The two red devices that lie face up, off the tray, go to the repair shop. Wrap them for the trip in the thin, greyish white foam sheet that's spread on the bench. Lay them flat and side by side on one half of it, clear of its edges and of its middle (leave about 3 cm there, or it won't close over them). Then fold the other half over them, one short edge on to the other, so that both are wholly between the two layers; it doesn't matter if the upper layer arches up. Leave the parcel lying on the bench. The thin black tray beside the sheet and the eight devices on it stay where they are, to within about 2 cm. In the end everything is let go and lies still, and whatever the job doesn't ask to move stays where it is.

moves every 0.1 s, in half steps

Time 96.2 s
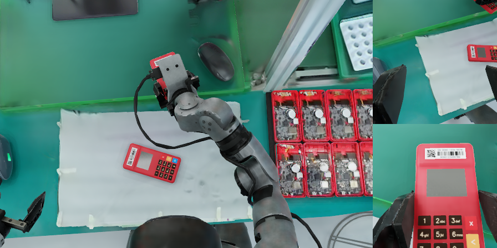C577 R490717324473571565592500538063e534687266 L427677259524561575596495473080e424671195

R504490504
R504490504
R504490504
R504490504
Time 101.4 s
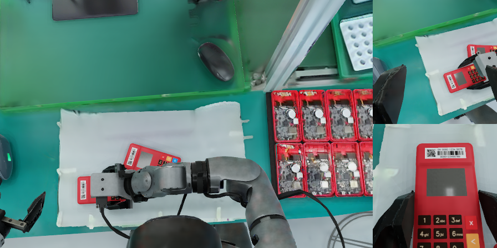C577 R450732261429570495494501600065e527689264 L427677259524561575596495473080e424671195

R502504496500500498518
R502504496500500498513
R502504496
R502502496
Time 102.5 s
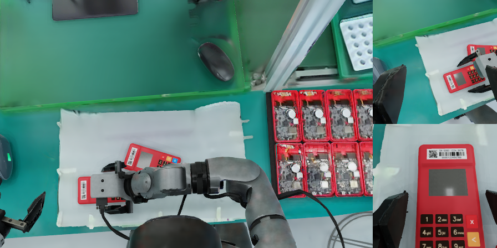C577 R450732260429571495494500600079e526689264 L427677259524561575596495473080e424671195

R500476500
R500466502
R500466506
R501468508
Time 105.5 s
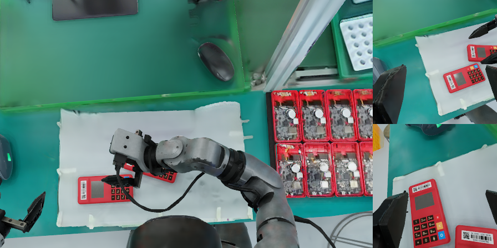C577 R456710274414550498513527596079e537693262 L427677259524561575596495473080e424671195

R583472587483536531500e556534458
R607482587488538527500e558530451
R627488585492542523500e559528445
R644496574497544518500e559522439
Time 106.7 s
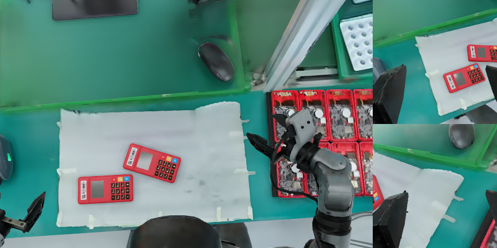C577 R543712295435545561575532557079e567697224 L427677259525561575596495473080e424671195

R637472443503520466500e531464438
R621468442501516464500e529462444
R603466440497512466500e524460450
R587464443497508466500e522460458
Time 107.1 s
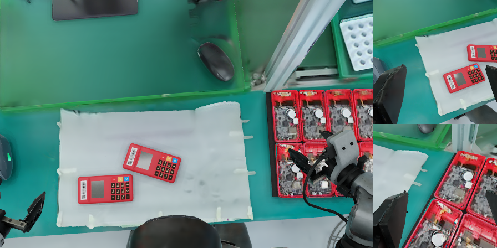C577 R564706285451556567586516549079e572691214 L427677259525561575596495473080e424671195

R573466448494506469500e517462463
R558470455494506473500e513466469
R543474463496504478500e510472475
R530482472495502482500e508478481
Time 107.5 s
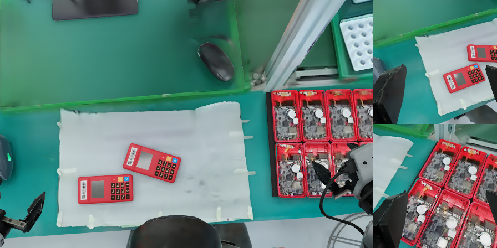C577 R573701278461562568589506546079e573686209 L427677259525561575596495473080e424671195

R520490482495500488500e505484488
R511496489495500492500e504488494
R505502490494500496500
R503506492
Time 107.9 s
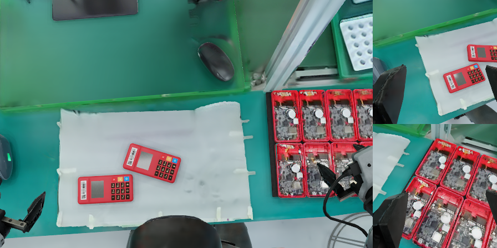C577 R575699277464564568589501546079e574685209 L427677259525561575596495473080e424671195

R503506492
R503506492
R503506492
R502504494
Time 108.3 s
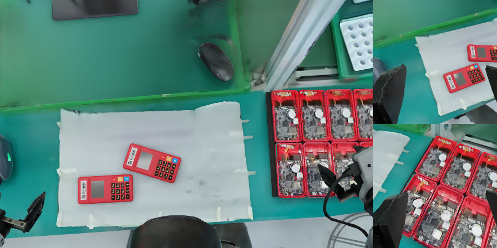C577 R575699276464565567589502545079e574684208 L427677259525561575596495473080e424671195

R500504498
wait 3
Le500500500
L502502504500502498500e500502502
L502504506e498506504
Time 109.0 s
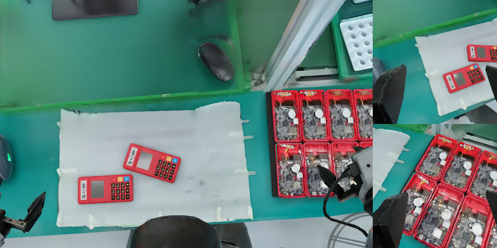C577 R575700276464566567589502546079e574684208 L427677259525561575596494473080e424671196

L503508510502506496500e497510508
L505510514502508496500e497512510
L506514519502510494500e497514512
L508516523503510492500e497516516
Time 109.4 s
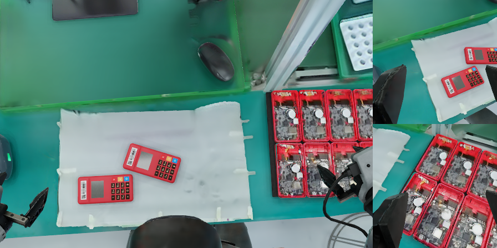C577 R575700276464566567589502546079e574684208 L428679262530559575594492468080e423674198

L512518525503512492500e497518518
L516522527503514492500e496520520
L520526530503518492500e496522524
L523528532503520492500e496522528
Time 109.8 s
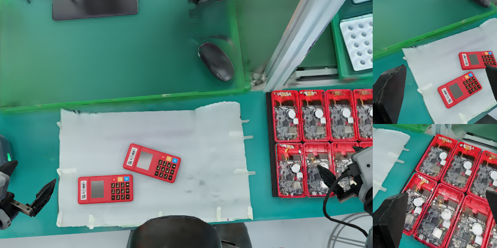C577 R575700276464566567589502546079e574684208 L431682267540555573591488459080e422677202

L527530534501522492500e496522530
L531532535500524494500e495522532
L537532537500526494500e497522536
L545532536502530496500e497520538
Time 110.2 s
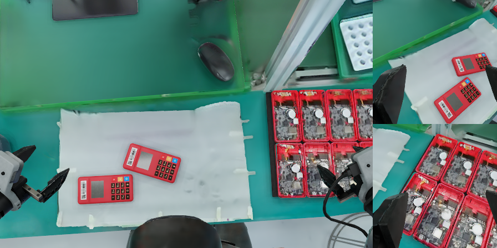C577 R575700276464566567589502546079e574684208 L436687274553551568583484447080e422682208

L549534534500532498500e499520540
L556536533502534502500e501518542
L560536531502536504500e500516544
L564536527502538506500e502512544
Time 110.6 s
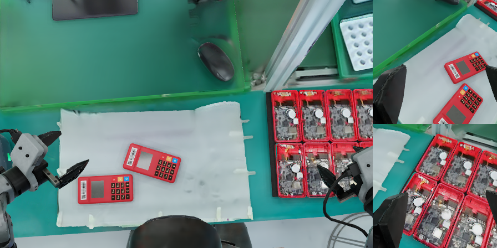C577 R575700276464566567589502546079e574684208 L445693280566550557571485431080e422685215

L566534524501540508500e502510548
L569536520501542510500e504508548
L569536516503544512500e504506548
L569538510503544514500e506502547
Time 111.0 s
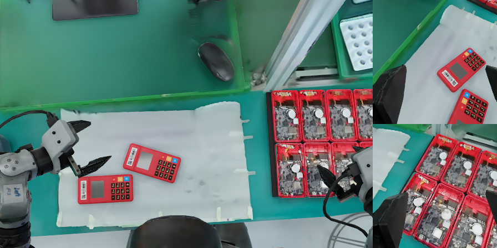C577 R575700276464566567589502546079e574684208 L457699284575553540553489416080e422686224

L568536504503546516500e506500547
L564536497503546518500e506498547
L561536495505546518500e508496545
L555536490504544520500e509494541
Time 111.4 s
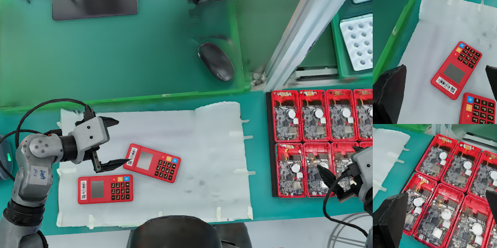C577 R575700276464566567589502546079e574684208 L467705285577561520530494405080e423686232

L549534488504544520500e509492541
L541532485504544522500e509490539
L535532485504542522500e509488537
L529530484506540523500e509486535
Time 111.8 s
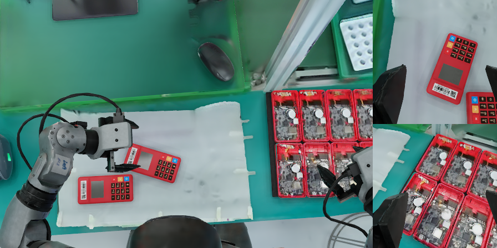C577 R575700276464566566589502546079e574684208 L473711283572570505509498400080e425684238

L523528484504538522500e508486531
L517526485504536520500e508486529
L511522487504532520500e508486525
L507520487505530518500e506488521
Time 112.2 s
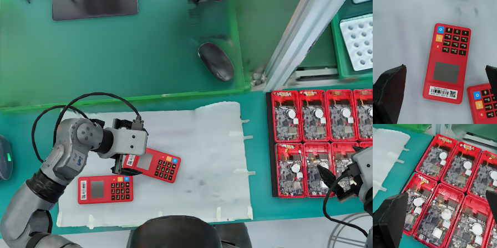C577 R575700276464566566589502546079e574684208 L476717280560579490487498401080e426682243

L507514491507526517500e506488519
L504510494505522512500e505488516
L504506496505518510500e505490514
L502500498505514508500e503492510
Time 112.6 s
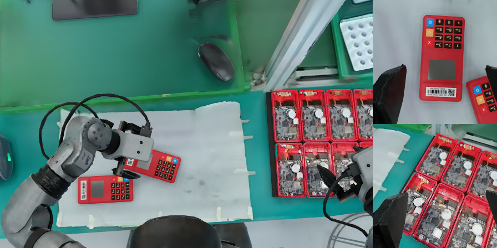C577 R575700276464566566589502546079e574684208 L475721278552584485477497403080e427681245

L504496500506510504500e503494508
L506490504506508500500e502496506
L508488505506506498500
L507486507506504498500
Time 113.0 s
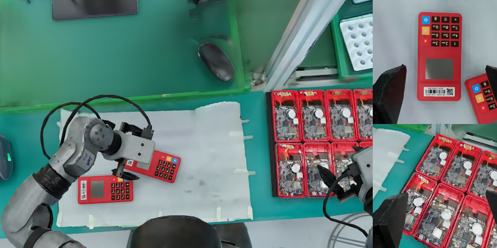C577 R575700276464566566589502546079e574684208 L475722277550585483474496404080e427680246

L507486507506504498500
L505490506
L504494504
L502496502
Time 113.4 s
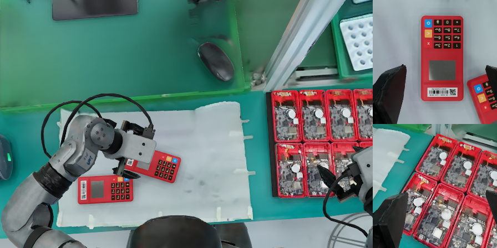C577 R575700276464566566589502546079e574684208 L476720278550585484472498404080e427680246

hold
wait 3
L508520497
L516536495
L519546494
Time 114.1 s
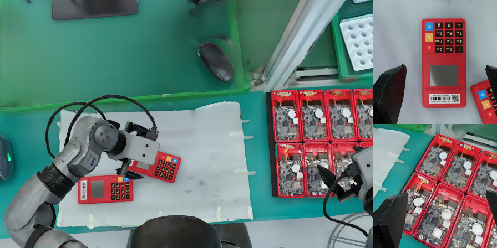C577 R575700276464566566589502546079e574684208 L478723278550585484471499404080e428682246

L513544493
L509538493
L504526494
L502522496
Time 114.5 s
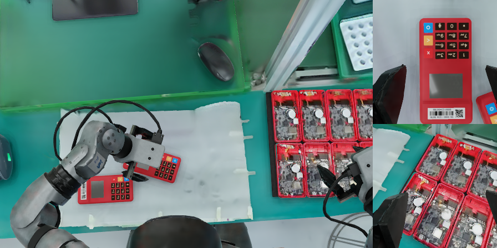C577 R575700276464566566589502546079e574684208 L480728277550585484471499404080e429684246

L500522496
L500522496e500498502
L498522496e500498502
L498520494
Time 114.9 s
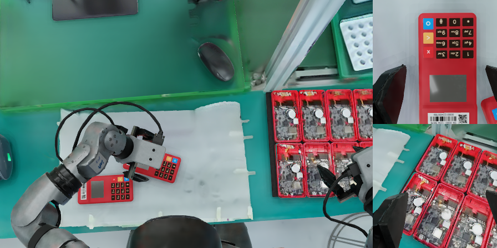C577 R575700276464566566589502546079e574684208 L480731277549586485471500404080e429684247

L500518496
L500516494
L500514494
L498510494
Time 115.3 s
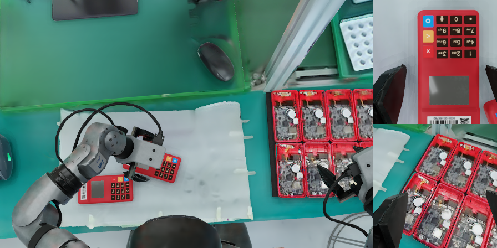C577 R575700276464566566589502546079e574684208 L480732277550585485472499404080e430685247

L500508494
L500506494
L500506494
L500506494
L500504496
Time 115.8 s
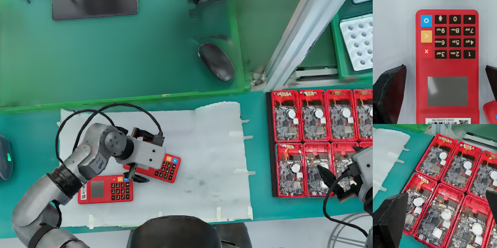C577 R575700276464566566589502546079e574684208 L480733277550585484472499404080e430685246

hold
hold
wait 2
L500500500500500500464
L500500500500500500464
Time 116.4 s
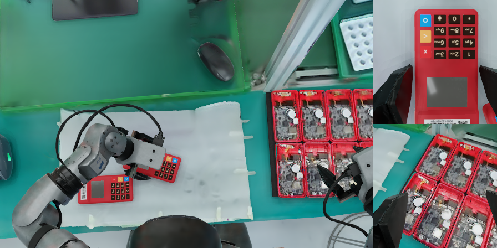C577 R575700276464566566589502546079e574684208 L480733277550585484472498404065e430685246

L500500500500500500478
L500500500500500500482
L500500500500500500482
L500500500500500500482
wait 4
L500464500500496500490
L500428500500492500490
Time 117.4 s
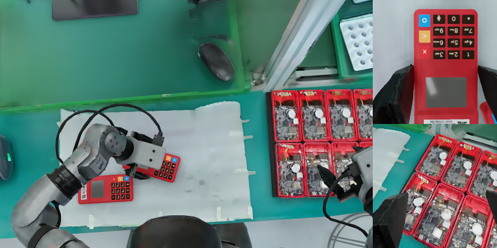C577 R575700276464566566589502546079e574684208 L479731277549586485473498404063e429684246

L469414509500482498490
L436424517500474498490
L418456521500472498490
L424478520500476496490
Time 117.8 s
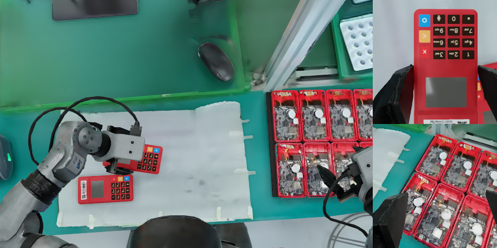C577 R575700276464566566589502546079e574684208 L468721279550586492488498401063e424677242

L424494522500480496490
L444494519502486498490
L450508518502486498490
L451518514502484498490
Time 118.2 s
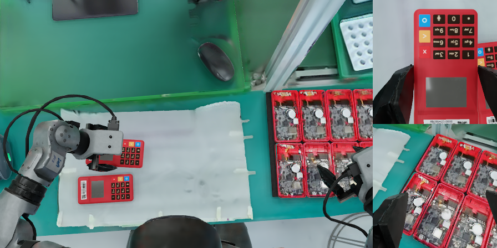C577 R575700276464566566589502546079e574684208 L460721281551586496496498400063e422675238

L447524516502482498490
L456516516504486498490
L473516514504490498490
L487520507502494500490
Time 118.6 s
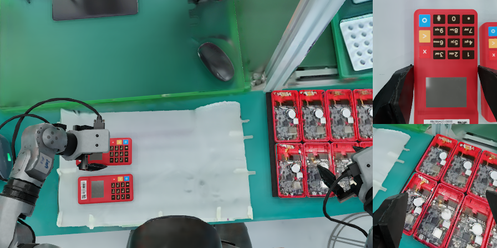C577 R575700276465566566589502546079e574684208 L453727282552585500504497400063e421677236

L494520505
L492518503502496502490
L492516503
L494510502
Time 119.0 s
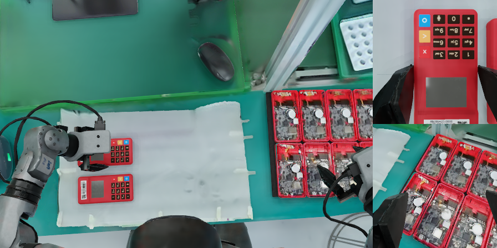C577 R575700276465566566589502546079e574684208 L453730283552585501506498400063e422678236

L494510503
L494510502
L494512502
L494510502
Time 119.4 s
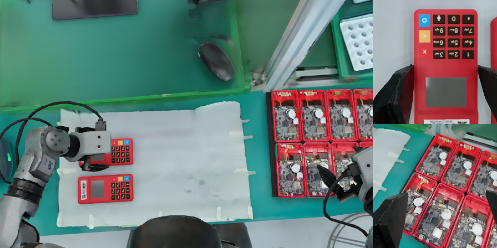C577 R575700276465566566589502546079e574684208 L453732283552585502506498400063e422679237

L494506502
L494502502
L496500502500498500518
L496500502500498500518
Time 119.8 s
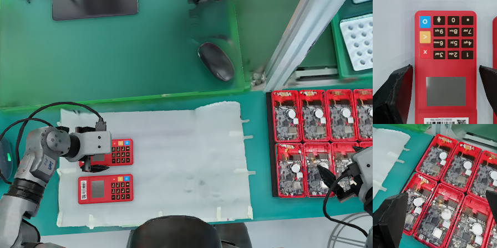C577 R575700276465566566589502546079e574684208 L452732283552585502506498400066e422680237

L494500502500498500513
L496498502
hold
hold
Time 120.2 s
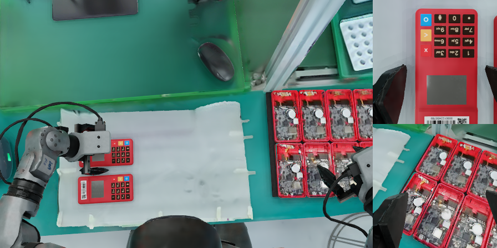C577 R575700276465566566589502546079e574684208 L452733283552585502507498400079e422679237

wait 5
L500478500
L500456500
L502428500
L506410500
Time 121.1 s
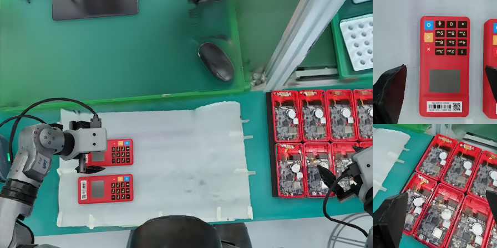C577 R575700276465566566589502546079e574684208 L451726283551586503508498400079e421676236

L506436500
L506470498
L504494500
L502496502
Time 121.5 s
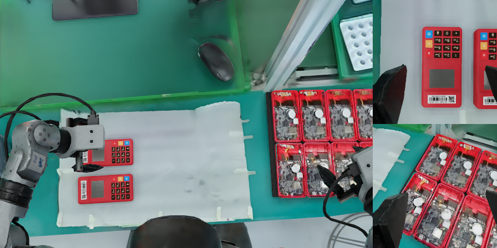C577 R575700276465566566589502546079e574684208 L452718283552585502507498400079e420672235

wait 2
L504500502e502502504
L516504505500504498500e505508510
L533508511500510494500e508516519
L549514514501516492500e515524531
L563520513501520492500e523528538
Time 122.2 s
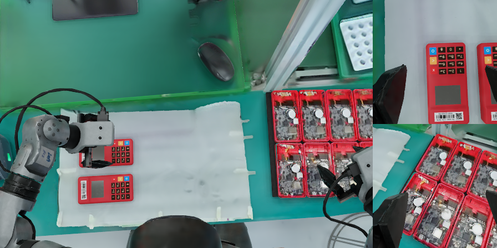C577 R575700276465566566589502546079e574684208 L459719285557582500501499400079e423675240

L579520515501526492500e530530547
L595518514501530492500e539528557
L608518509502536496500e551524564
L618516502504542500500e563520567
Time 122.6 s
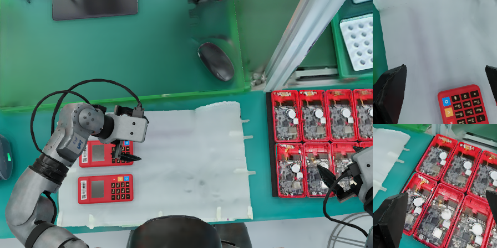C577 R575700276465566566589502546079e574684208 L478720288561579489481501402079e431680250

L629512495508550503500e574512570
L629508489511554509500e585502569
L626506478517556513500e593492564
L623506468520560520500e600484556
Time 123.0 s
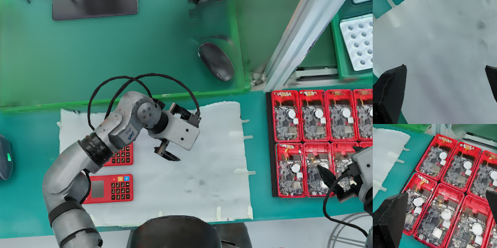C577 R575700276465566566589502546079e574684208 L503720286553582476449507414079e446680262

L614506461526560524500e607474545
L602508458532562527500e609466535
L588510457536560529500e607462521
L576512460540558531500e606462509
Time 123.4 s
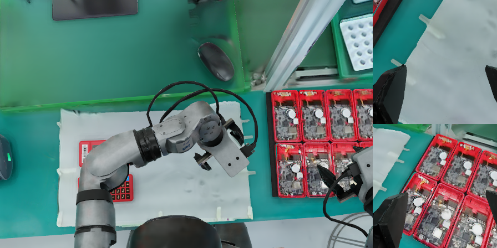C577 R575700276465566566589502546079e574684208 L523719278530592476419512442079e466674268

L563514461544554532500e601462496
L549514468546550532500e591464487
L538516477544544530500e582468479
L529514484542540526500e572474476
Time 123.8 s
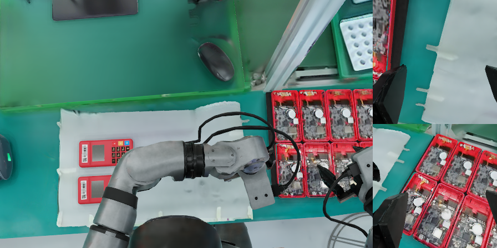C577 R575700276465566566589502546079e574684208 L533720271509599494404507474079e482668266

L523512492538534523500e558478475
L516510495533528519500e546484476
L510508499527520514500e534490481
L504506504519512510500e519494488
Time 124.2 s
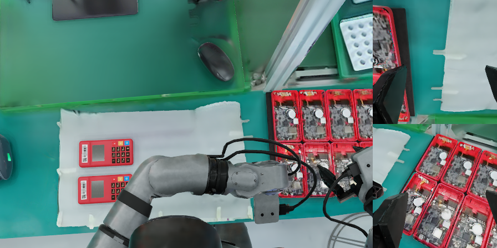C577 R575700276465566566589502546079e574684208 L537721268500599510400501491079e490665263

L502506504512506505500e511498493
L502504506506502502500
L502502506
L502502506
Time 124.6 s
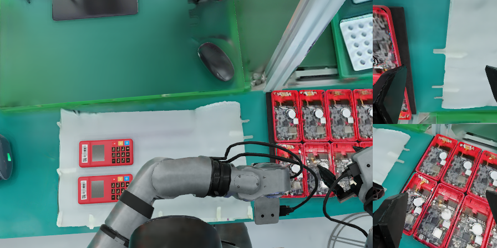C577 R575700276465566566589502546079e574684208 L537721269499599512400500492079e491665262

L500502504
hold
hold
hold
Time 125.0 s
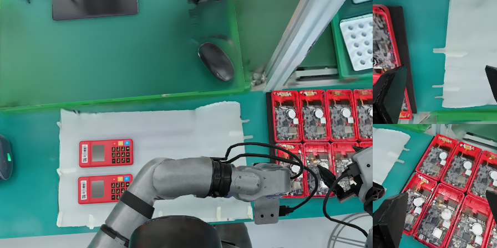C577 R575700276465566566589502546079e574684208 L537722269498599514400499493079e491665262

hold
hold
L500520498500500500473
L500536498500500500473
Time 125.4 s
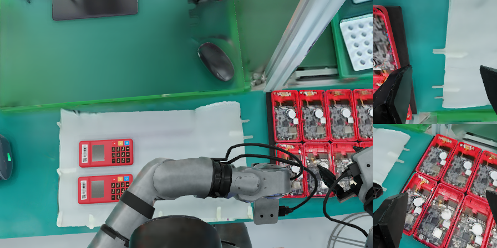C577 R575700276465566566589502546079e574684208 L537722269498599514400499493068e492665262

L500544498500500498485
L498534502
L500528500
L500524500
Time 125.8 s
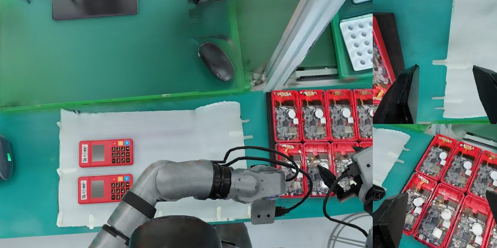C577 R575700276465566566589502546079e574684208 L537728269499599514400500493053e492668261

L500522498
L500520500
L500516498
L500514498
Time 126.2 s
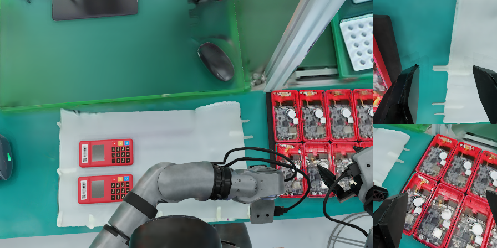C577 R575700276465566566589502546079e574684208 L537732269499599515400500493053e492670260

L500516496
L500518496
L500512498
L500506498
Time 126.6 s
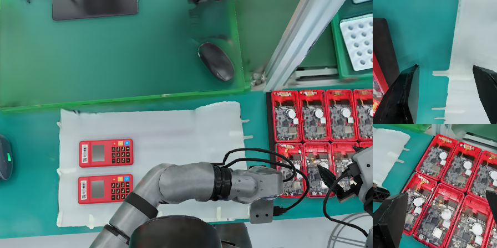C577 R575700276465566566589502546079e574684208 L537733269499599515400500492053e493672260

L500504496
L500504496
L500504496
L500504494
L500504496
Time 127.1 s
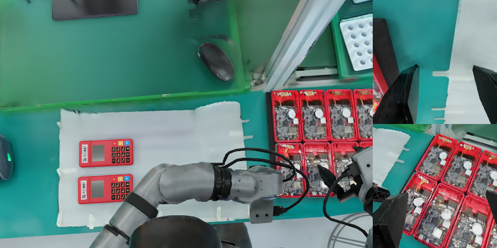C577 R575700276465566566589502546079e574684208 L537734269499599515400500492053e493672260

hold
hold
hold
L500500498500500502460
L498500500500500502460
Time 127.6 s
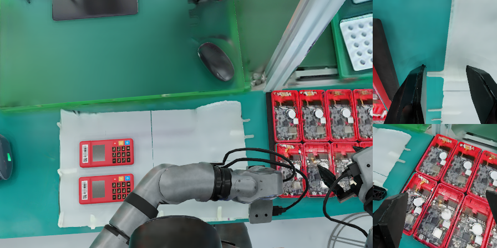C577 R575700276465566566589502546079e574684208 L536734269497599515400498492039e493672260

L504500500500500498462
L506500497498502496480
L500500498498500500493
L500500496498500500493
